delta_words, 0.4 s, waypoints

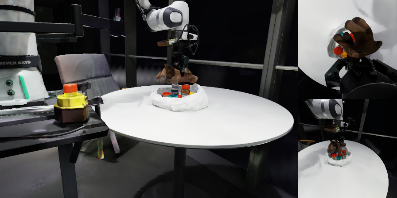R 161 140 1032, 2 100 -1, -37 2 93, 47. Camera 296, 0 26 97, 100 0 0

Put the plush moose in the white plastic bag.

R left 5 up 2 away 4 tipaway 1 tipleft 2 close 38
